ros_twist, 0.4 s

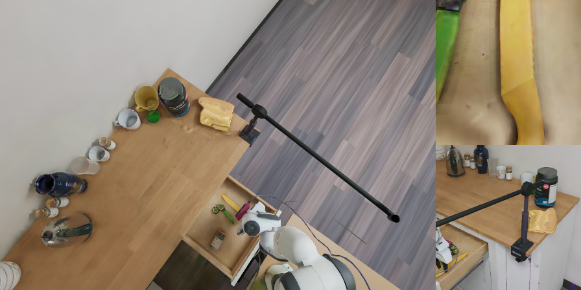R 301 -183 -155, -3 -13 -99, -7 -99 13, 52. Camera 525 -169 1230, 12 -17 -98, -81 -59 0

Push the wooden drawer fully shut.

twist: {linear: {x: -0.078, y: -0.033, z: 0.224}, angular: {x: 0.27, y: 0.16, z: 0.05}}
gripper: {position: 0.046}
